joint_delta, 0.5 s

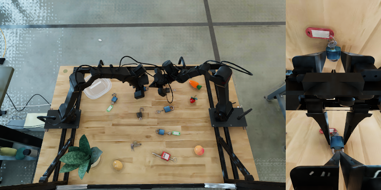R joints -39 117 55 17 -36 -30, 212 -41 39, -9 82 -57, 99 11 0, 0. L joints 35 125 83 -24 10 20, 206 11 17, 4 -44 -90, 99 10 -1, 30. Camera -312 10 1037, 42 0 -91, -1 -100 -1

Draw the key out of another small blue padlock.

R537539568465539515500 L507475450532501506515
